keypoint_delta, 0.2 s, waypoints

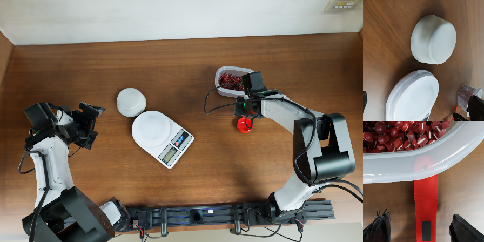R 243 835 403, 5 94 35, 99 1 -16, 45. L -280 722 305, 31 74 60, 34 -68 65, 94. Camera 864, 0 92 39, 100 0 0

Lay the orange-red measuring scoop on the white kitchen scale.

R505505501494502497503502496 L500500500502497502499503497
